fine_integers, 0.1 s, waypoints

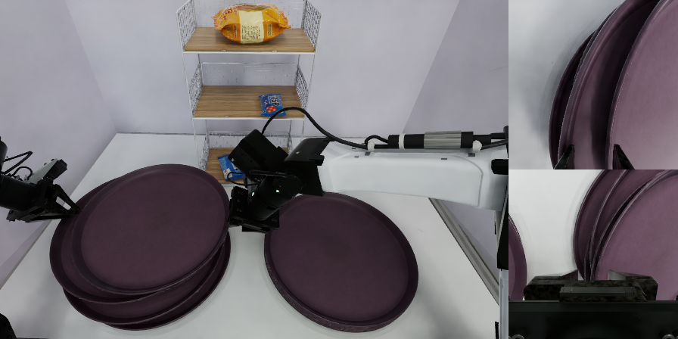R 254 42 130, 15 48 -86, -8 88 48, 37. L 289 429 120, 30 -44 -84, 2 -88 47, 29. Camera -84 5 589, 75 0 -66, 1 -100 1
25373,4197,13032,-553,28827,7405,3690,28912,42866,11987,26265,1246,4035,2949

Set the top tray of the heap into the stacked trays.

27762,5939,11786,1429,27951,7869,3796,30200,41399,11929,25584,167,4947,2984
